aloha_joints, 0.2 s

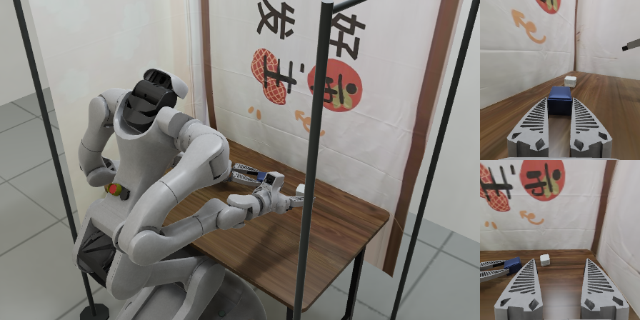R joints -127 5 9 -163 6 -16 6, 341 -268 173, 93 -1 -36, -2 -100 0, 119. L joints 70 24 8 -109 -9 7 -41, 463 -4 37, 55 -79 -28, -82 -57 0, 60. Camera -836 -997 1244, 63 53 -56, 64 -77 0
[1.216, 0.412, 0.141, -1.903, -0.152, 0.126, -0.710, 0.50, -2.219, 0.079, 0.158, -2.839, 0.101, -0.282, 0.113, 0.99]

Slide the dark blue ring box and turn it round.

[1.030, 0.448, 0.190, -1.735, -0.181, 0.087, -0.867, 0.45, -2.219, 0.079, 0.158, -2.839, 0.101, -0.282, 0.113, 0.99]
